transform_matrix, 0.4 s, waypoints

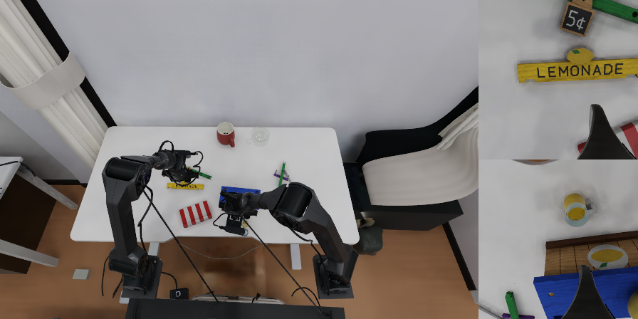R 229 -8 105, 24 -8 -97, 23 97 -2, 45. L 367 226 110, 16 -2 -99, -6 -100 1, 29. Camera -135 -16 1090, 52 1 -85, 1 -100 -1
right matrix: -0.941 0.234 0.244 0.229 0.222 0.972 -0.079 -0.008 -0.256 -0.020 -0.966 0.105; gripper: 0.045
left matrix: 0.985 -0.064 0.157 0.367 -0.062 -0.998 -0.017 0.226 0.158 0.007 -0.987 0.110; gripper: 0.029

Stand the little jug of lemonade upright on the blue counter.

right matrix: -0.962 0.079 0.260 0.195 0.075 0.997 -0.024 -0.026 -0.261 -0.004 -0.965 0.058; gripper: 0.051
left matrix: 0.985 -0.064 0.157 0.367 -0.063 -0.998 -0.017 0.226 0.158 0.007 -0.987 0.109; gripper: 0.030
